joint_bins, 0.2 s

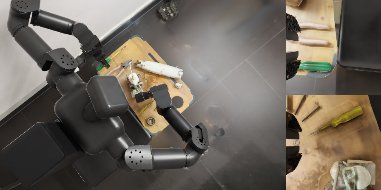R joints -71 -38 108 -119 28 21 71, 299 -71 52, 0 0 -100, 38 92 0, 12. L joints -47 97 -84 -134 -52 -34 -37, 180 275 95, 1 -26 -96, -5 96 -26, 19. Camera 126 -145 1460, 8 9 -99, 77 -64 0

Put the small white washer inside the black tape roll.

128 123 131 121 131 127 128 0 126 123 131 117 140 134 109 57
